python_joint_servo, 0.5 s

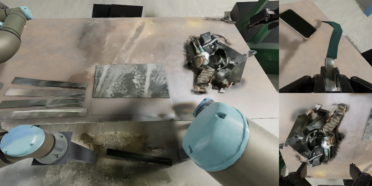R joints 45 -128 112 -96 -71 -41, 370 -497 416, 48 0 -88, -1 100 -1, 87. L joints 109 -23 32 -135 -92 -212, 915 893 119, 57 16 -80, 67 -65 35, 21. Camera -114 0 749, 50 -2 -87, -3 -100 1
right.servo_j([0.794, -2.230, 1.947, -1.675, -1.239, -0.715])
right.gripper.move(0.087)
left.servo_j([1.909, -0.405, 0.560, -2.359, -1.606, -3.705])
left.gripper.move(0.021)

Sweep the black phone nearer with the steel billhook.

left.servo_j([1.941, -0.360, 0.467, -2.303, -1.587, -3.769])
left.gripper.move(0.000)
